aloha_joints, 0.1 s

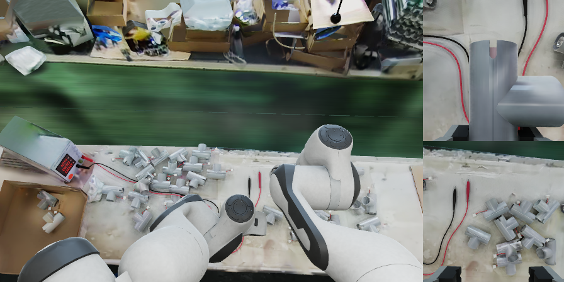R joints 0 -31 0 -159 -1 127 42, 343 -232 268, -3 -1 -100, 5 -100 1, 51. L joints -23 -7 -28 -165 -6 159 5, 233 -35 129, 2 1 -100, -9 -100 -1, 32. Camera 57 17 1114, 44 2 -90, 3 -100 -1
[-0.401, -0.127, -0.487, -2.878, -0.112, 2.768, 0.094, 0.41, 0.002, -0.534, -0.004, -2.781, -0.015, 2.217, 0.738, 0.65]

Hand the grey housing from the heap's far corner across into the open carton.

[-0.392, -0.227, -0.447, -2.924, -0.175, 2.719, 0.105, 0.35, 0.004, -0.499, -0.007, -2.782, -0.019, 2.249, 0.721, 0.67]
